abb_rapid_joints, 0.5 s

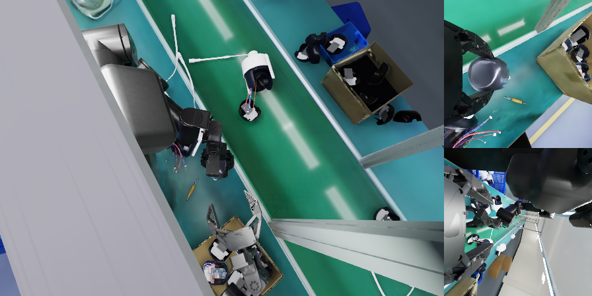R joints 45 -70 -10 -117 -43 -40 62, 210 -160 433, -6 99 -12, 97 9 23, 103. L joints -2 22 -55 -112 -61 37 -76, 218 -25 101, -3 -30 -95, -95 32 -7, 87. Camera 183 -213 1206, 6 23 -97, 97 -26 0
T_ROB_R: MoveAbsJ [45.2,-70.2,-10.2,-116.7,-42.7,-40.0,62.5], vmax, fine, tool0;
T_ROB_R: g_MoveTo 103.0;
T_ROB_L: MoveAbsJ [-2.1,21.6,-54.6,-112.4,-60.9,36.8,-75.8], vmax, fine, tool0;
T_ROB_L: g_MoveTo 86.7;

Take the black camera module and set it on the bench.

T_ROB_R: g_MoveTo 102.2;
T_ROB_L: MoveAbsJ [-6.5,11.7,-63.2,-95.9,-72.7,42.5,-77.8], vmax, fine, tool0;
T_ROB_L: g_MoveTo 45.8;
